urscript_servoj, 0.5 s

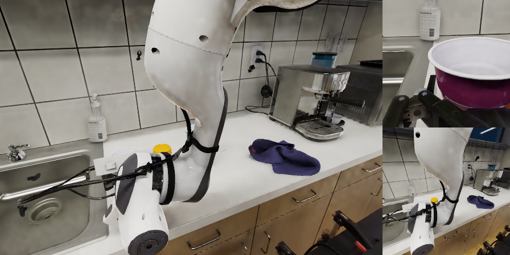R joints 34 45 7 -116 -136 110 -19, 613 339 71, 99 -2 -16, -2 -100 0, 87. Camera 46 371 451, 82 -38 -43, -42 -91 -1
servoj([0.6002, 0.7902, 0.1279, -2.0327, -2.3679, 1.9196, -0.3337])
rq_move(0)

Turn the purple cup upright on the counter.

servoj([0.6010, 0.7894, 0.1276, -2.0327, -2.3693, 1.9178, -0.3343])
